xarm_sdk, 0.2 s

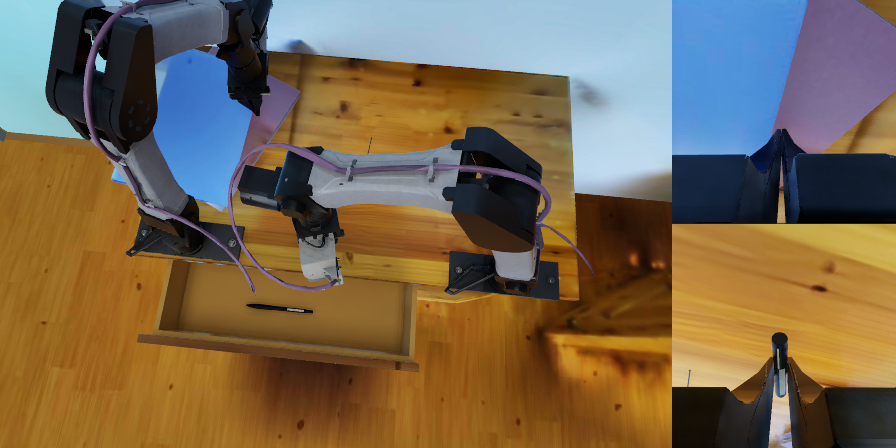R 79 61 43, 0 -7 -100, -28 96 -7, 10. L 295 222 35, 12 -1 -99, 11 -99 2, 0. Camera -136 1 768, 26 3 -97, 12 -99 0
right.set_servo_cartesian([79.3, 61.3, 43.1, -176.1, -1.4, -163.6])
right.set_gripper_position(93)
left.set_servo_cartesian([294.9, 221.9, 34.8, 178.6, -6.6, 6.7])
left.set_gripper_position(0)

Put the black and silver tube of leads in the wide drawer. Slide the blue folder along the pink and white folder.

right.set_servo_cartesian([78.5, 71.2, 67.3, -179.7, 0.5, -164.1])
right.set_gripper_position(0)
left.set_servo_cartesian([292.0, 234.5, 38.8, 180.1, -8.1, 7.9])
